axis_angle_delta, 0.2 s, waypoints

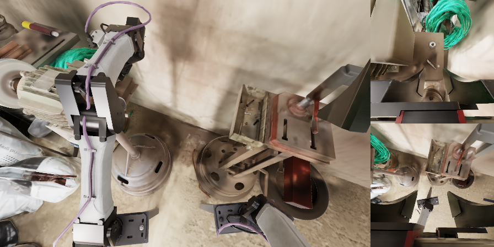R 163 -288 1355, 69 -14 -71, -20 -98 0, 87. L 561 242 1096, 32 76 -56, 94 -32 10, 49. Camera 60 8 1552, 46 -7 -88, -8 -100 4

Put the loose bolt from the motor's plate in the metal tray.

right position: 0.0 0.1 0.0; rotation: 0.55 0.77 -0.32 0.5
left position: -0.3 0.0 -0.1; rotation: 0.70 0.65 0.28 1.2; gripper: 5.0
